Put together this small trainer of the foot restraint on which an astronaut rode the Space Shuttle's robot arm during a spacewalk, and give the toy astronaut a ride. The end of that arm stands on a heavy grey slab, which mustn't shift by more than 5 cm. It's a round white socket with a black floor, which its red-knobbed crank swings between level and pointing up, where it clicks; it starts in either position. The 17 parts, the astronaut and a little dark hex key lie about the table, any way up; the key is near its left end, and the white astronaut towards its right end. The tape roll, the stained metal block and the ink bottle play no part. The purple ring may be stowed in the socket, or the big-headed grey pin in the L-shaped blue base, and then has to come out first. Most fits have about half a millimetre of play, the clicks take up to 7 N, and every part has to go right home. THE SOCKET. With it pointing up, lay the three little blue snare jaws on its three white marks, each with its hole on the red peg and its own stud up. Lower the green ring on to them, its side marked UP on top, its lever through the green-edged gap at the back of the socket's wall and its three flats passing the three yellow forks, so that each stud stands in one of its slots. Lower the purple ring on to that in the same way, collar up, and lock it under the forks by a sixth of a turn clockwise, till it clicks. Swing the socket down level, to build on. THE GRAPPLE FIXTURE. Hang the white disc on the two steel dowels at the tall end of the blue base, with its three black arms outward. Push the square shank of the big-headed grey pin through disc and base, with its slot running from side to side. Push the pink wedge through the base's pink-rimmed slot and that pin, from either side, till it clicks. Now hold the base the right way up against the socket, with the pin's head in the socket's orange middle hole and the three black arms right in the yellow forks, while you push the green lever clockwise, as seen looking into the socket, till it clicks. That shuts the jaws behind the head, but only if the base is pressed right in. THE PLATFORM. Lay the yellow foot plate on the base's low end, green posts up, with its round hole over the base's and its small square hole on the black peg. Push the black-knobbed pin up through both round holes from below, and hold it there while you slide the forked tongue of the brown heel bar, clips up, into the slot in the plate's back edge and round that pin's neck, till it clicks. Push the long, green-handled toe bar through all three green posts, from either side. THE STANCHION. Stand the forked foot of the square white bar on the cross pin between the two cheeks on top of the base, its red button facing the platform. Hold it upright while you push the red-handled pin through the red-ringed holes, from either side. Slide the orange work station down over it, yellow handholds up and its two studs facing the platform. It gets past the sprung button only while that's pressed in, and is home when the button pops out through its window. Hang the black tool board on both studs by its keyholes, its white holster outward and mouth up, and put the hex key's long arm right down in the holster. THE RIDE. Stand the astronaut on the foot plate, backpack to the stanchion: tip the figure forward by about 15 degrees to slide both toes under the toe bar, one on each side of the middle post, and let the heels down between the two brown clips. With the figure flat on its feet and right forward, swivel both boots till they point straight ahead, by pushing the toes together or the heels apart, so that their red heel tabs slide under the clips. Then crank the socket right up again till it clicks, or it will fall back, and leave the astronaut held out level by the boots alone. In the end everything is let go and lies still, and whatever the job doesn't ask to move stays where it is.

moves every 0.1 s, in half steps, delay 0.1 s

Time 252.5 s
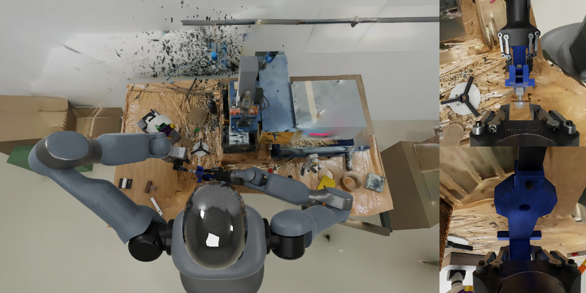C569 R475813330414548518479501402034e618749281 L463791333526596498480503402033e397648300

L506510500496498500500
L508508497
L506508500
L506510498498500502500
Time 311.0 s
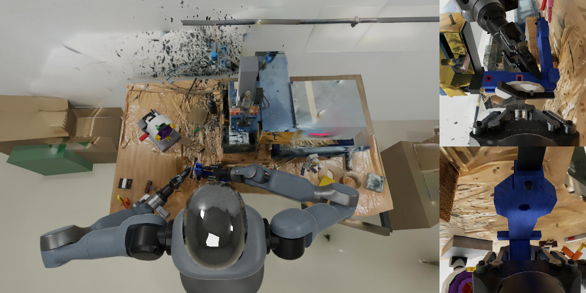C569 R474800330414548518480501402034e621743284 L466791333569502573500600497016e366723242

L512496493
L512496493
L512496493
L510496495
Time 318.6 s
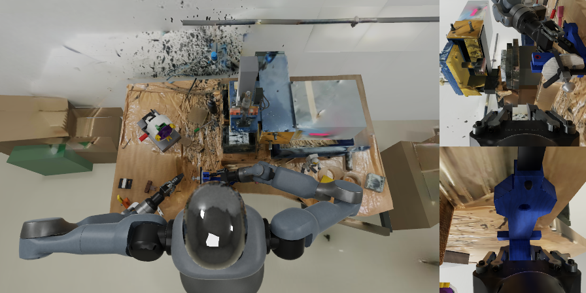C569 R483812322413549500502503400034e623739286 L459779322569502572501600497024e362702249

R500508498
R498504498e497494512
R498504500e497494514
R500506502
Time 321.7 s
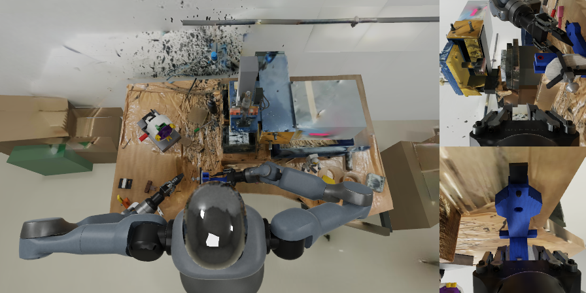C569 R492809322414551501499501400042e628731283 L459779322569502572500600497024e362702249

R504492502
R500494502
R498496504
R500496504
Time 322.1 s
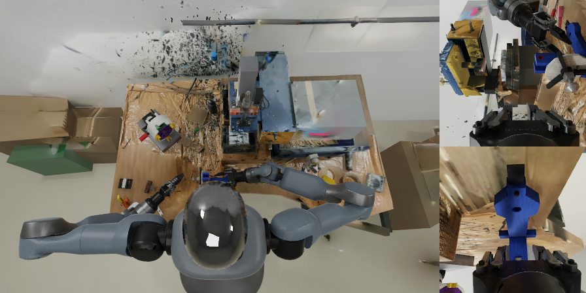C569 R492808322414551501498500400042e629730282 L459779322569502572500600497024e362702249

R500498504
R500498504
R498498502
hold
R522494502495512492487
R544492503491522485487
R554488498488526481491
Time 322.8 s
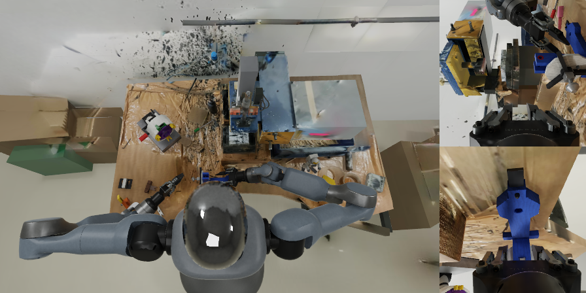C569 R497808323418557507489498401032e631727280 L459779322569502572500600497024e362702249

R550488494486526479500
R550488492486526479500
R548488494488524481500
R550488496488526481500
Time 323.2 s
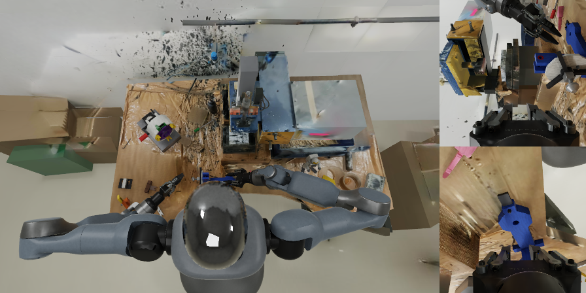C569 R507807323429568516471492405030e635721274 L459779322569502572500600497024e362702249

R550488496486526481500
R550488494486526479500
R550490498488526479500
R550488498488524481500
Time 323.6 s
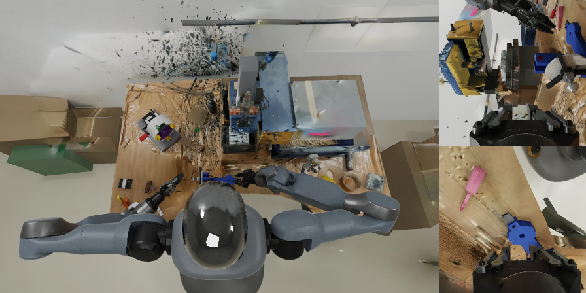C569 R520805323446581522449489415030e637715270 L459779322569502572500600497024e362702249

R552490500488524481500
R552490502488526479500
R550488500488526479500
R550488500488526479500
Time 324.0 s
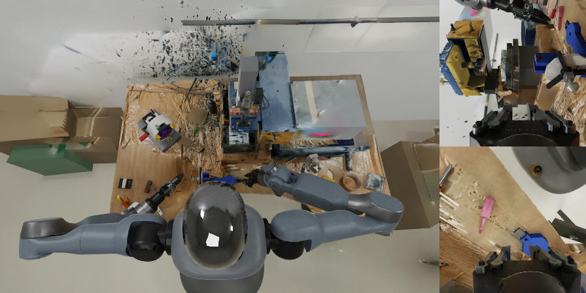C569 R531804323463591522431489428030e638712271 L459779322569502572500600497024e362702249

R554488504488526479500
R550490504490524481500
R542492505491520483500
R530494502493514487500
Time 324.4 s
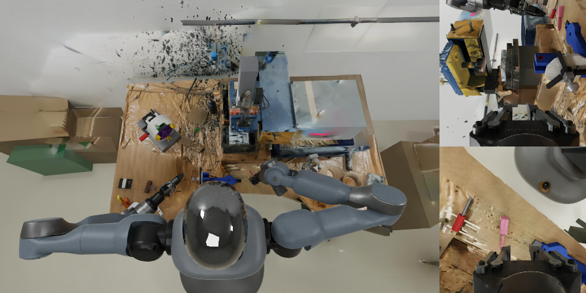C569 R541802323479596519419494441030e637707276 L459779322569502572500600497024e362702249

R521506506495510490500
R512518503496506494500
R508520503498504496500e494490521
R508518501498504496500e496486520
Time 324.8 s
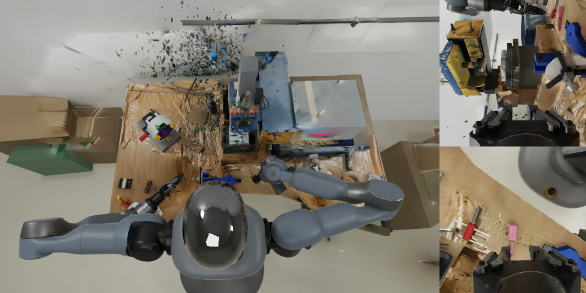C569 R545804324486598517415497447030e636707280 L459779322569502572500600497024e362702249

R508512503498504496500
R506510504
R506512502500504498500
R506512502498504498500
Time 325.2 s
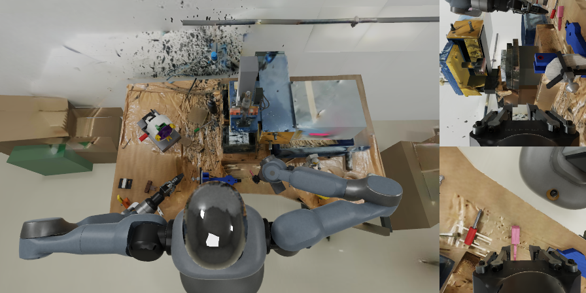C569 R546806325489598517414499450030e635705283 L459779322569502572500600497024e362702249

R504512498e493486519
R504508500e495486516
R502502504
hold
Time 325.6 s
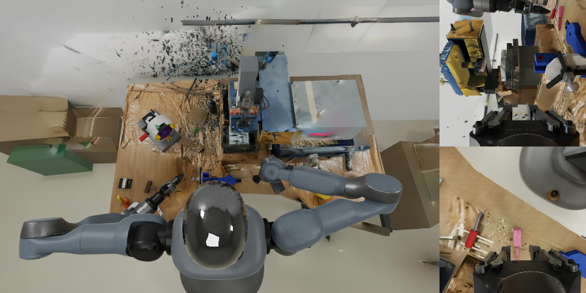C569 R547807324489598515413498450030e635704284 L459779322569502572500600497024e362702249

hold
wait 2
R502518502506502502500
R502534504512502503500
R503534492508500501500
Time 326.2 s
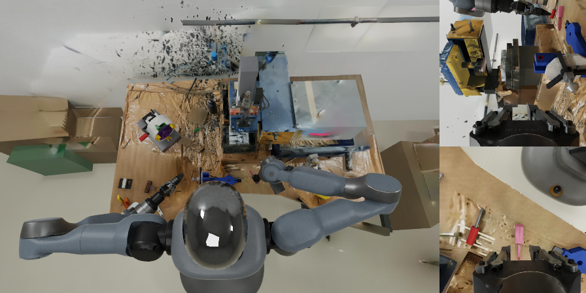C569 R547809326489597520413500451030e635704284 L459779322569502572500600497024e362702249

R499526492
R498522498502500502500
R498522500
R500520498e495494512
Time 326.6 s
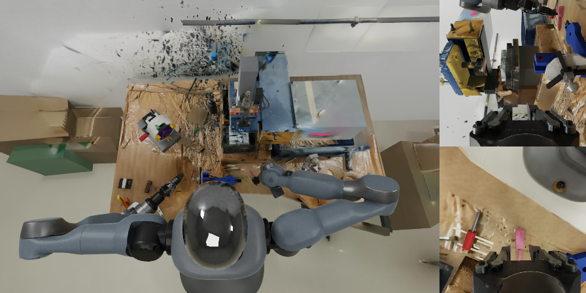C569 R547815326487596523413501451030e635706284 L459779322569502572500600497024e362702249

R500514500e495492516
R502510504
R500510504
R498512504
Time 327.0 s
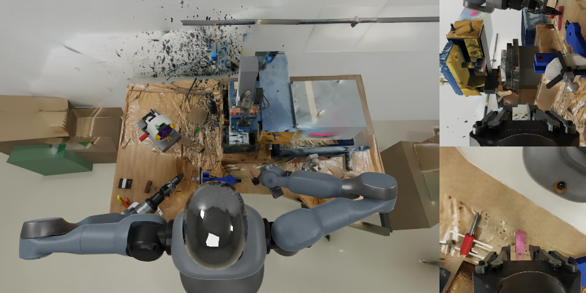C569 R547817326487596523413500451030e634706286 L459779322569502572500600497024e362702249

R498512502
R498508500
R500504498
hold
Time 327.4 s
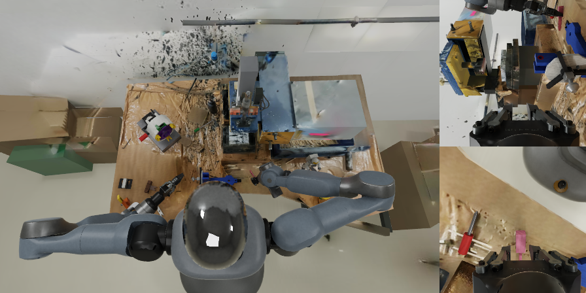C569 R546819327487596523413501451030e634706287 L459779322569502572500600497024e362702249

hold
R500504498
R500506498500500502500
R500506498
R504506498
R502506500
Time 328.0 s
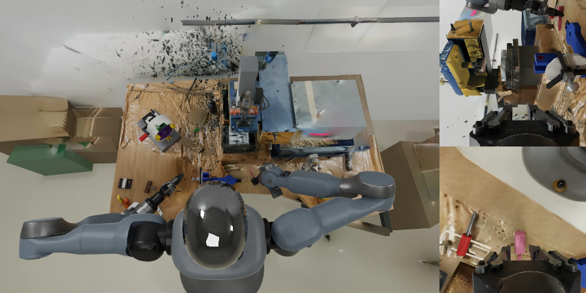C569 R546819327486596524413500451030e634707287 L459779322569502572500600497024e362702249

R500500500
hold
hold
hold
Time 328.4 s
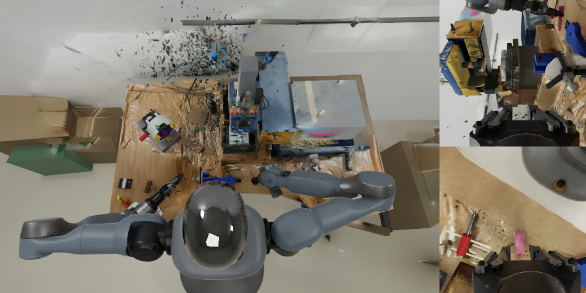C569 R546819327486596524413500451030e634707287 L459779322569502572500600497024e362702249

hold
R502498500
hold
hold
hold
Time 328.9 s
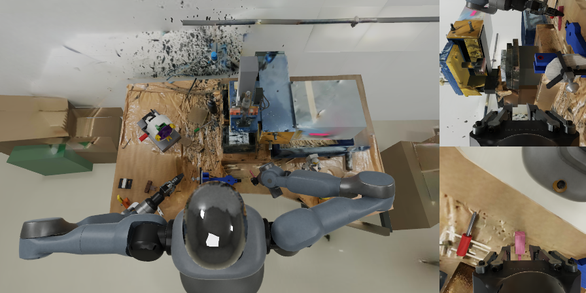C569 R546819327487596523413500451030e634707287 L459779322569502572500600497024e362702249

hold
R500500500502498500470
R500500500502498500470
R500500496500500502480
R500500498500500502485
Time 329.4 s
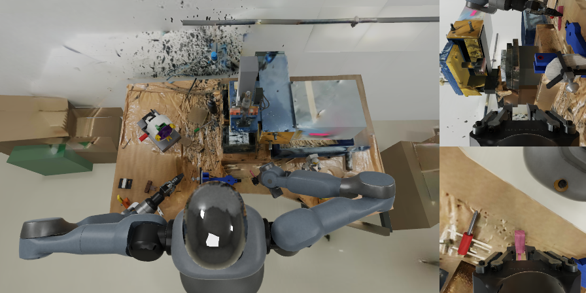C569 R546819327486596524413500450015e634706286 L459779322569502572500600497024e362702249

R502500500500500500485
R500502498500500500485
hold
hold
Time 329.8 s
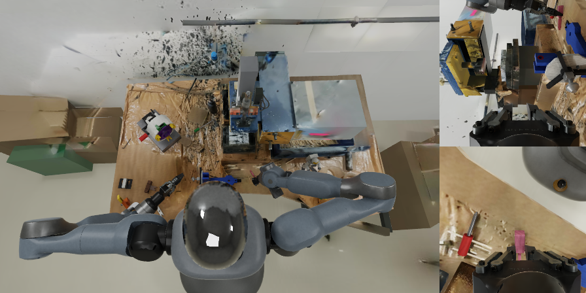C569 R546819327486596524413500451015e634706286 L459779322569502572500600497024e362702249

hold
hold
R500488496496502500490 L506496502500504502505
R501478492494504502490 L512490503500510504505
R502468498496506502490 L516482505502512504500
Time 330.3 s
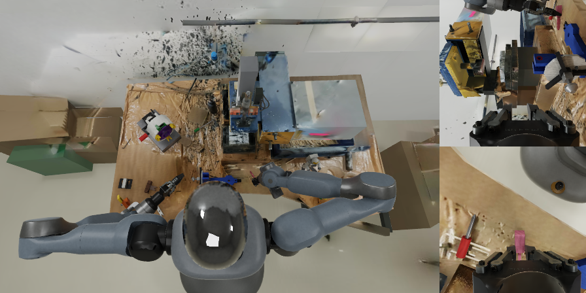C569 R546818325486597521413498452015e635706285 L460779322571503570499600496028e362700250

R502468496496506502490 L515482507502512504500
R500466498498506502490 L514484505500512504500
R502472498498506502490 L512484505500510502500
R501480492494508504490 L518482505500514504500
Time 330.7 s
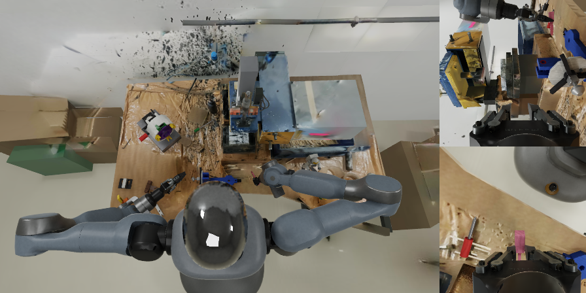C569 R547813324485597519411495455015e636703282 L462777323576505565496600497029e362696252

R505486486490512505490 L523480506502518506500
R505486486488514505490e505482488 L523474510502518506500
R505486490490512505490e505482490 L519478507502514504500
R505488490490514505490 L521478506502516504500
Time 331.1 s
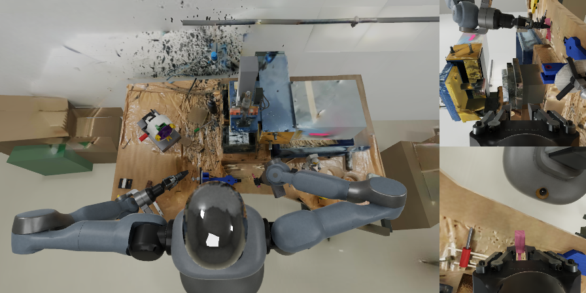C569 R547810319482598512407488464015e637701279 L466773324583508555492600498029e362692253

R505490486488516505490 L521478506500518504500
R505490488488516505490 L521474508502518506500
R503492492492512505490 L519478507502516506500
R503492492492512505490 L521478506502516504500
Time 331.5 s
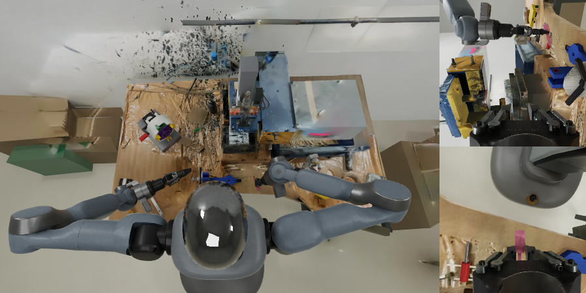C569 R547808315480598505405482474015e638700277 L470769325589511545488599499029e362689254

R501490488488516505490 L521478506502518506500
R503488492488516505490 L521476508502518506500
R504490494490512503490 L519480509502516504500
R503490492490514503490 L519480509502516504500
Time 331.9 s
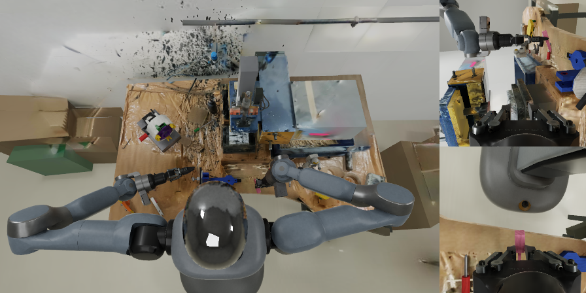C569 R547807311476597498404476487015e639699274 L474765326594514532484599502029e362690253

R499490492490514505490 L519480509500516506500e497520492
R501490492490516505490 L519476511502516506500
R502490494490514503490 L517480507502514504500
R502490494490512503490 L517480509502516506500
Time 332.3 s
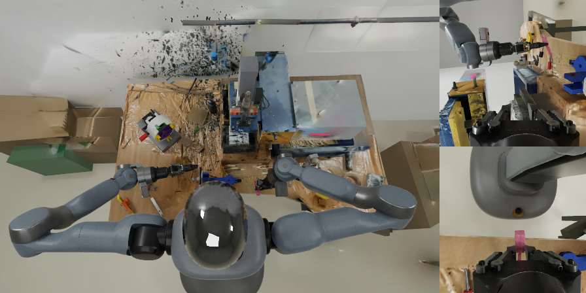C569 R546805308473596493404472498015e639699272 L478762327596518522481598503029e362696252

R500488494488514503490 L517478511502518506500
R501488492488516503490 L519472515504516504500
R500490496490514503490 L515478513504514504500
R500490494490514503490 L517476511502514504500
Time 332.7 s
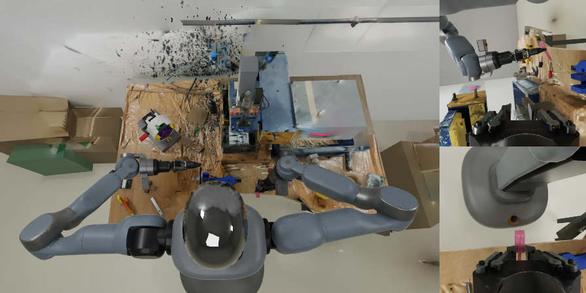C569 R545803305469594486405470511015e639698271 L482758328597522509478597507029e362708251

R500490494488514503490 L517478511502516506500
R499488492488514503490 L521476508504516506500
R502494500494508500490 L513480509502516506500e501442568
R500494502496508500490 L511480509500518506500e504426578
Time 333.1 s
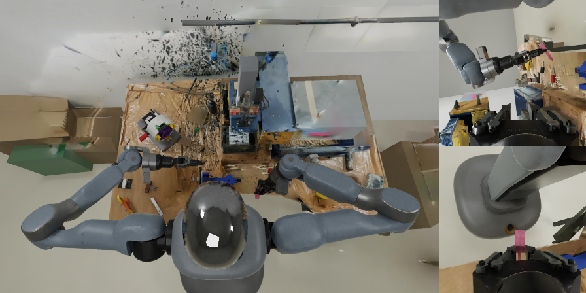C569 R545801302466592481407470521015e640698269 L485755328597523502477597509029e362705259

R498490496490512503490 L513478511501520508500e511404595
R497488492488514503490 L513474515501524512500e521382611
R500488496488514503490 L510472519503526516500e533364616
R498490496488512503490 L502476520503522518500e538366603
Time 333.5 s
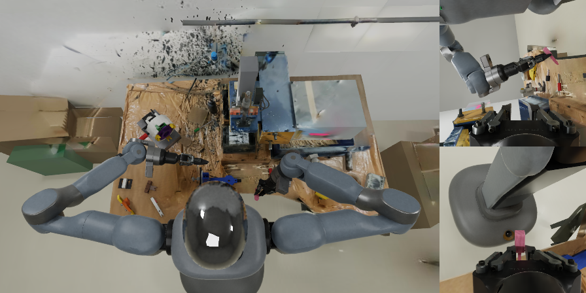C569 R544799300461589476410470532015e640698269 L491752328597524490478597511029e365695273

R498490496488512501490 L500476524505520516500e547370591
R496488494488514501490 L506478522505518512500
R496488494486514503490 L513484511501518508500
R498490496488512501490 L515484507500514506500e552432556
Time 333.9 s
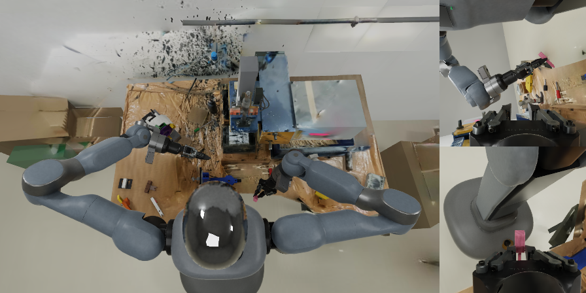C569 R542797298458586472414471542015e640698268 L492747331593531478472595516029e372677288

R500492498490510501490 L516494505502510506500
R496490496492510503490 L522500500502508504500
R498492496490510501490 L528500496500508502500e543464539
R498492496490510501490 L530500494498508502500e551456542
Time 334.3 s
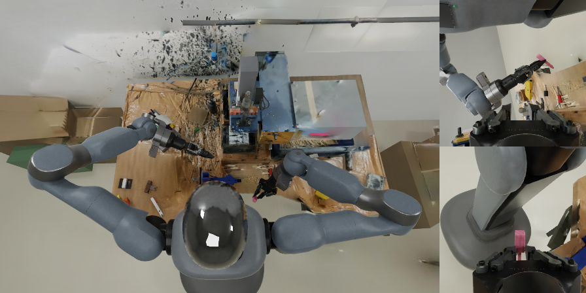C569 R541795297454583468418474550015e640697268 L496746331590534472471594519029e381668297

R498492498490510501490 L528502494500508504500
R500494500494508500490 L518500499
R496488496488512501490 L508500499e533468515
R489480491478520504490 Le537462515
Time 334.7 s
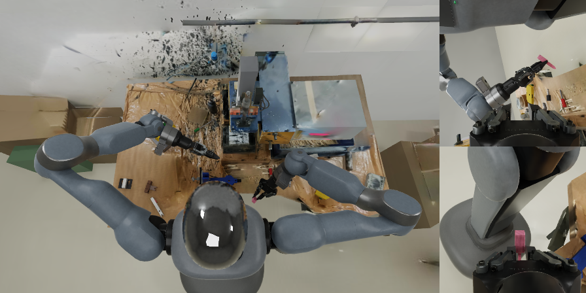C569 R540794295451580465422477558015e640697268 L501746330588535468470593520029e388662303

R494486496484514503490
R494488498484514501490
R487480493478520502490 Le533470511
R494488494484514501490 Le547460516
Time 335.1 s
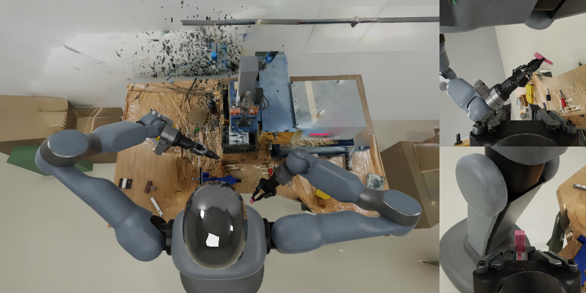C569 R538790293445574461430485570015e640697267 L501746330588535468470593520029e392658304

R494486496482514501490
R488480495476518504490
R492488497484512503490 Le541468511
R492488497482512501490 Le551462514
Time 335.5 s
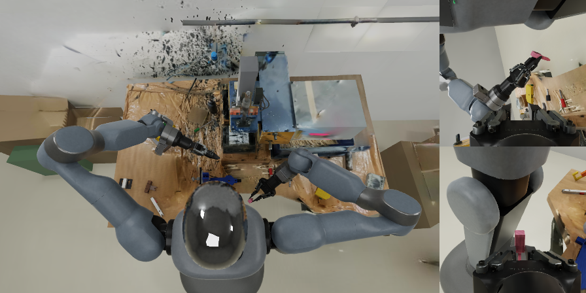C569 R535786292439567457438494578015e640698268 L501746330588535468470593520029e396654306

R486480497476518502490
R490486501482514501490
R490486499482512503490 Le539474509
R486480499476516504490 Le547470512
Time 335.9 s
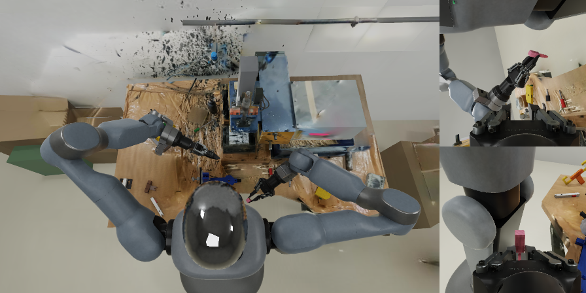C569 R532783291433559455447504585015e640698268 L501746330588535468470593520029e401650307

R490486501482512501490
R490486503482512501490
R484478503476516504490e500512500
R490486503480512504490e500512498 Le539480509
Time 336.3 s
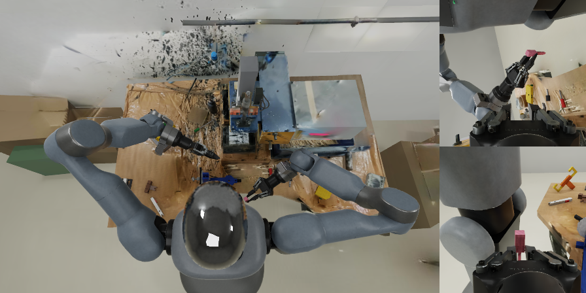C569 R529779291427550454456517588015e640698269 L501746330588535468470593520029e406647308

R488484505482512503490 Le541478509
R485480507476514504490
R486482505480512504490
R488486505482512503490
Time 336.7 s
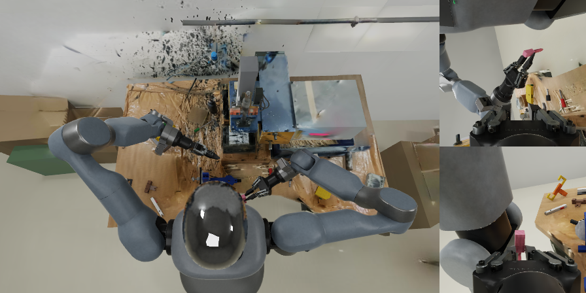C569 R526775292421540454464531588015e639700269 L501746330588535468470593520029e410645310

R485480509478514504490
R489486509480512504490 Le522488504
R489484509480510504490 Le522490504
R485482509476512504490
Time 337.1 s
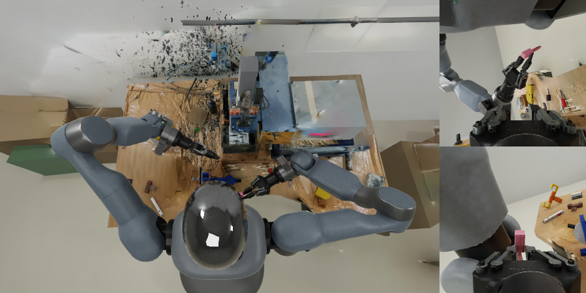C569 R523771293416532456470541586015e639700270 L501746330588535468470593520029e412645310

R487484509480510504490
R489484511480512506490
R485480515476512506490
R487486513478510506490
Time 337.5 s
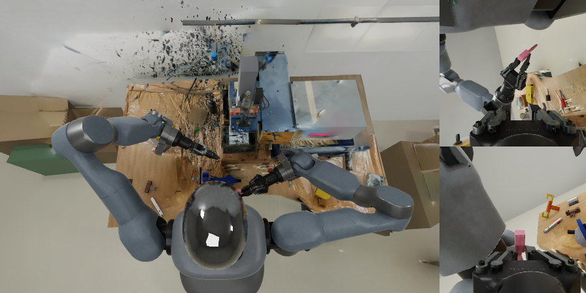C569 R520767296411520459476556580015e639701272 L501746330588535468470593520029e412644310

R487484515480510506490
R487484515478512506490
R487484515480510506490
R487486515478510506490
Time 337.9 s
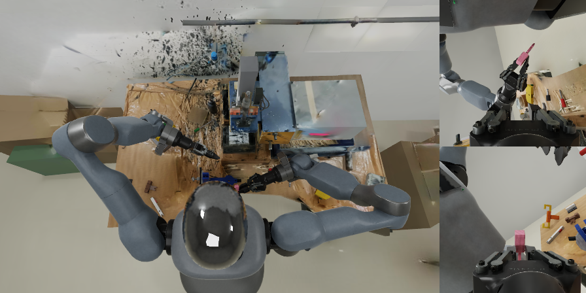C569 R517764298408512463479565573015e639703273 L501746330588535468470593520029e413644310

R485484519479512508490
R487486517481510508490e500514500
R487486519480510506490e498516500
R488482523479510508490
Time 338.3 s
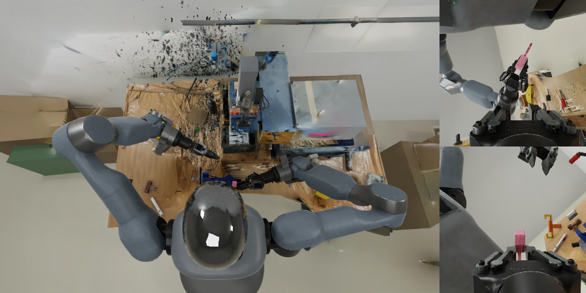C569 R514760302404501471481576563015e638705275 L501746330588535468470593520029e413644310

R488482521479510508490
R488484521479510508490
R490486521481510510490
R490486523481510510490
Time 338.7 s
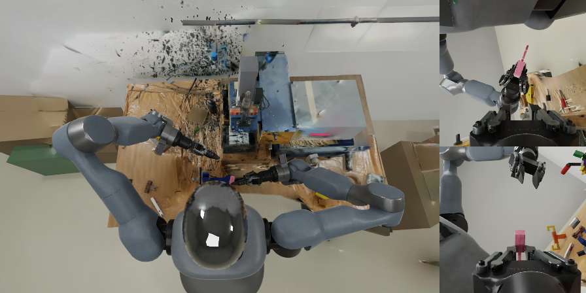C569 R511757306403492478481583553015e638706275 L501746330588535468470593520029e413644310

R493492515488506505490 Le510496501
R493494513488506505490 Le510496501
R492490521485508507490
R492490521483508507490
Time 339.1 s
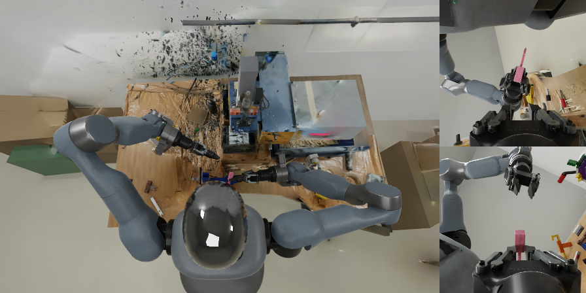C569 R510754310402485485480587545015e637708277 L501746330588535468470593520029e414644310

R493492517487506507490
R493494515488504505490
R493492517488506505490
R493492517490506507490e498514498
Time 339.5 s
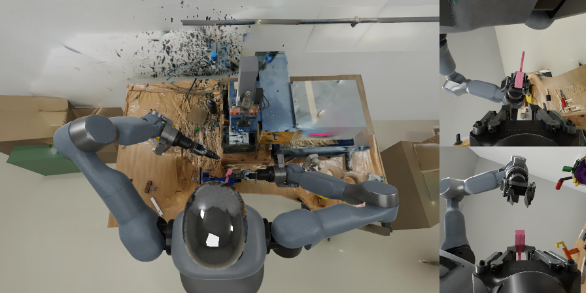C569 R508753314403479491478590536015e636710278 L501746330588535468470593520029e414644310

R495494512490504507490
R495494514492504505490
R497494514494504504490
R497494510494504504490
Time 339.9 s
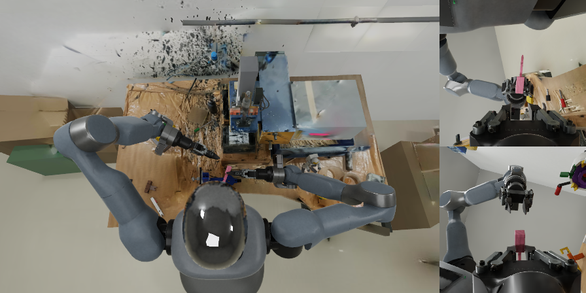C569 R507752316403475496475592531015e636712279 L501746330588535468470593520029e414643310

R497496508494504502490
R497494508496502502490
R497492508496502504490
R497494508494502504490
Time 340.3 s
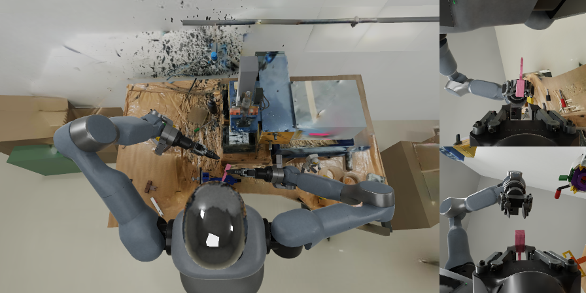C569 R506751318404473499474592528015e636713279 L501746330588535468470593520029e414643311

R497496510494504504490
R497496510494504502490
R497496510496502502490
R497494508496502504490
